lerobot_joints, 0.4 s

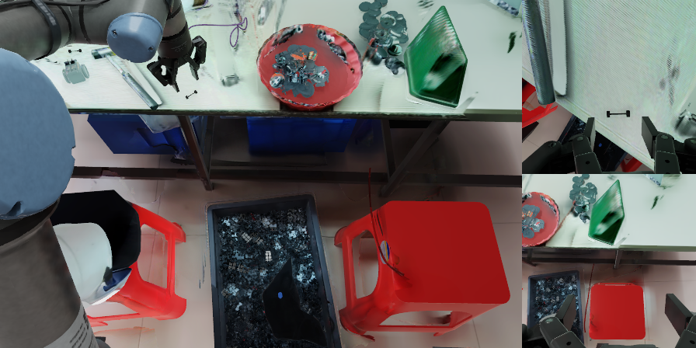R joints -71 -54 -111 -77 82 14, 376 -439 1141, 49 0 -87, 3 -100 1, 88. L joints -94 -121 -92 -57 90 -45, 638 206 767, 1 0 -100, 64 -77 0, 50. Camera 77 1 1463, 42 2 -91, 3 -100 -1
{"right_j1.pos": -71.3, "right_j2.pos": -53.9, "right_j3.pos": -111.2, "right_j4.pos": -76.8, "right_j5.pos": 81.6, "right_j6.pos": 13.7, "right_grip.pos": 100, "left_j1.pos": -94.1, "left_j2.pos": -121.3, "left_j3.pos": -92.0, "left_j4.pos": -56.7, "left_j5.pos": 90.5, "left_j6.pos": -44.9, "left_grip.pos": 57}

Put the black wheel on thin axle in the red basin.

{"right_j1.pos": -71.3, "right_j2.pos": -53.9, "right_j3.pos": -111.2, "right_j4.pos": -76.8, "right_j5.pos": 81.6, "right_j6.pos": 13.7, "right_grip.pos": 100, "left_j1.pos": -94.4, "left_j2.pos": -122.8, "left_j3.pos": -93.0, "left_j4.pos": -54.2, "left_j5.pos": 90.4, "left_j6.pos": -46.0, "left_grip.pos": 57}
